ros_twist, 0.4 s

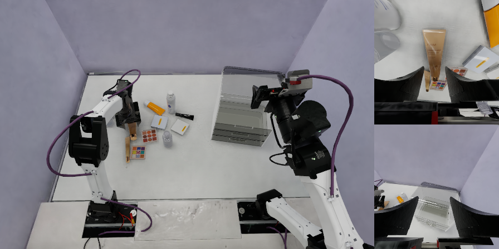R 286 -248 439, 99 9 7, 9 -99 5, 86. L 396 266 42, 27 6 -96, 22 -98 0, 59. Camera -156 15 940, 52 -2 -85, -2 -100 1

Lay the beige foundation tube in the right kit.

right_twist: {linear: {x: 0.000, y: 0.000, z: 0.000}, angular: {x: 0.00, y: 0.00, z: 0.00}}
right_gripper: {position: 0.086}
left_twist: {linear: {x: 0.002, y: 0.000, z: -0.019}, angular: {x: 0.00, y: 0.00, z: 0.00}}
left_gripper: {position: 0.058}
